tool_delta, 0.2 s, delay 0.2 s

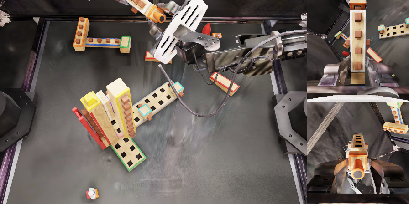R 6 437 426, -45 40 80, -57 56 -60, 31. L -60 479 529, 74 64 -19, -61 53 -60, 31. Camera 729, 0 91 41, 100 0 0

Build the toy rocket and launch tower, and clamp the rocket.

R499500506500500500469 L500500500500500500469
